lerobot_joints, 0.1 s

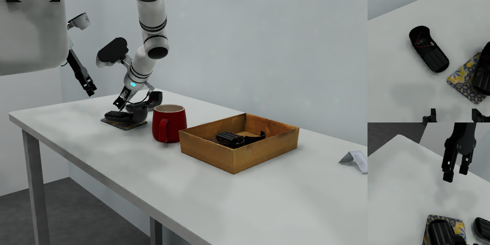R joints 73 126 -167 -23 -8 -22 48, 365 190 53, 18 74 -65, 89 17 43, 0. L joints -10 -65 125 87 -84 -38 30, 348 328 84, 37 -29 -88, -61 -80 0, 62. Camera -302 -812 362, 65 71 -29, 74 -68 0
{"right_j1.pos": 72.8, "right_j2.pos": 126.2, "right_j3.pos": -166.8, "right_j4.pos": -23.2, "right_j5.pos": -8.4, "right_j6.pos": -22.4, "right_j7.pos": 47.6, "right_grip.pos": 0, "left_j1.pos": -9.9, "left_j2.pos": -64.7, "left_j3.pos": 124.6, "left_j4.pos": 87.2, "left_j5.pos": -84.1, "left_j6.pos": -38.0, "left_j7.pos": 29.8, "left_grip.pos": 99}

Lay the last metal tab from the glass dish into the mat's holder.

{"right_j1.pos": 72.8, "right_j2.pos": 126.2, "right_j3.pos": -166.8, "right_j4.pos": -23.2, "right_j5.pos": -8.4, "right_j6.pos": -22.4, "right_j7.pos": 47.6, "right_grip.pos": 0, "left_j1.pos": -9.9, "left_j2.pos": -64.7, "left_j3.pos": 124.6, "left_j4.pos": 87.2, "left_j5.pos": -84.1, "left_j6.pos": -38.0, "left_j7.pos": 29.8, "left_grip.pos": 100}
